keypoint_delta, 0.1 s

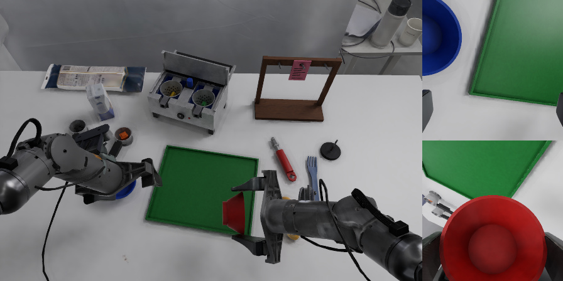R 56 595 212, -70 65 29, 1 42 -91, 83. L -161 607 273, 37 91 17, 92 -39 10, 104. Camera 722, 0 84 54, 100 0 0

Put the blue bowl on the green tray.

R500500500500505489500495511 L477514498480523501461470585
